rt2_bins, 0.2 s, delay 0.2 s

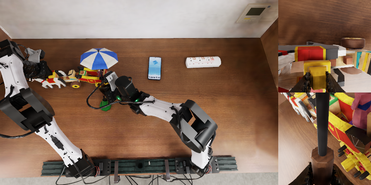R 350 187 126, 43 79 -43, 73 -58 -35, 16. L 440 462 125, 30 -20 -93, 8 -97 23, 19. Camera 14 29 860, 39 -2 -92, -2 -100 1

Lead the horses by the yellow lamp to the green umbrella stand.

0 128 128 128 128 128 128 255 128 128 128 128 128 128 255
